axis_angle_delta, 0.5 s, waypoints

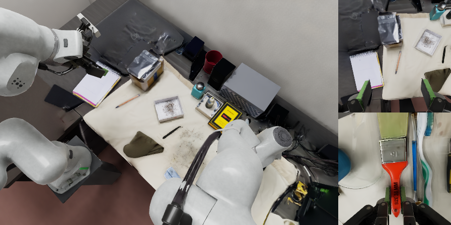R 547 -259 16, -6 2 -100, -26 -97 0, 18. L 344 353 384, 44 -1 -90, -3 -100 -1, 87. Camera 224 -91 987, 24 22 -94, 67 -74 0

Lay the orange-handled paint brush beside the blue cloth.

right position: -0.8 0.1 6.3; rotation: -0.08 0.84 -0.53 0.6; gripper: 0.0
left gripper: 8.7
